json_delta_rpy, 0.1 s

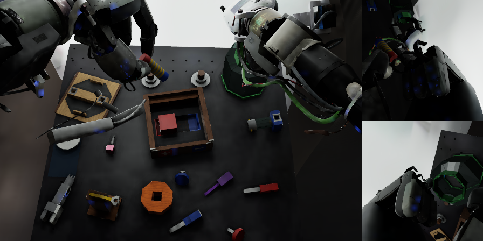R 629 -173 101, -7 20 -98, -97 -24 2, 68, tips 38 118 69, 41 24 77, 23 74 2, 36 73 -13, 47 71 -29. L 479 28 279, -16 -75 -64, 99 -13 -10, 14, tips 35 -90 74, 32 -48 77, 25 -73 17, 41 -70 5, 56 -67 -8. Camera 165 -14 701, 46 -1 -89, -2 -100 0

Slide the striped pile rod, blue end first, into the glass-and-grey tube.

{"right": {"position": {"x": -5.0, "y": -1.5, "z": 10.9}, "rotation": {"roll": 1.5, "pitch": -0.5, "yaw": -0.6}, "grip": 0.60}, "left": {"grip": 0.00}}
